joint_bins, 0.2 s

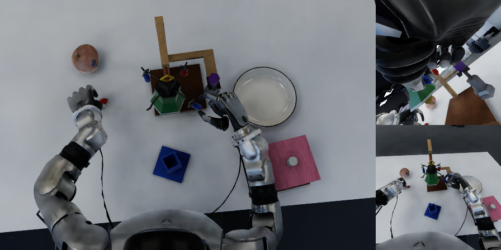R joints -4 -28 6 -5 -16 -13 16, 329 -71 159, 22 89 -41, -87 -1 -49, 24, tips -12 -78 136, -11 -115 134, 0 -77 86, 15 -79 83, 27 -83 74. L joints -40 40 -54 17 -8 57 3, 388 211 33, 19 -28 -94, 83 56 0, 26, tips 0 77 132, -3 117 132, 6 81 80, 21 84 75, 35 84 71. Camera 69 -38 956, 26 0 -97, -1 -100 0

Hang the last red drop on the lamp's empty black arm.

128 128 128 127 128 129 128 82 128 128 128 128 128 128 128 128 128 128 128 128 128 128 128 128 128 128 128 128 128 128 86 128 128 128 128 128 128 128 128 128 128 128 128 128 128 128
